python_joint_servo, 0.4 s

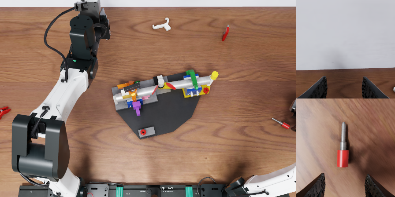R joints -55 114 81 -63 -17 -110, 237 -504 59, 18 24 -95, 81 -59 0, 44. L joints -8 105 72 18 -6 -2, 557 188 253, 97 -3 -25, -4 -100 -1, 39. Camera 41 24 908, 32 0 -95, 0 -100 0
right.servo_j([-0.956, 1.995, 1.407, -1.091, -0.294, -1.922])
right.gripper.move(0.044)
left.servo_j([-0.137, 1.825, 1.258, 0.309, -0.106, -0.028])
left.gripper.move(0.039)

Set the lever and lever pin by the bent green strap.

right.servo_j([-0.958, 1.999, 1.408, -1.093, -0.279, -1.927])
left.servo_j([0.001, 1.870, 1.360, 0.156, -0.032, -0.220])
left.gripper.move(0.040)
